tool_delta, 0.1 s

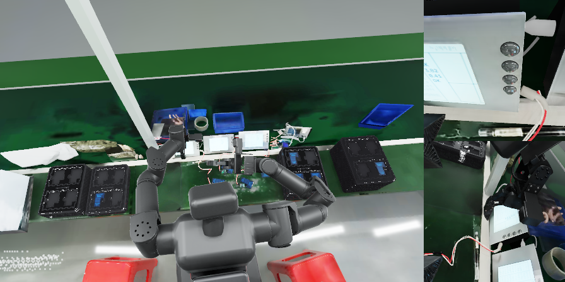R -16 1198 517, -70 64 32, 72 64 28, 108. L -207 1394 683, -1 100 3, 7 3 -100, 108. Camera 1409, -2 88 48, 100 2 0

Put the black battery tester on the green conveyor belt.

R500500500500500500499 L502499498500500500499
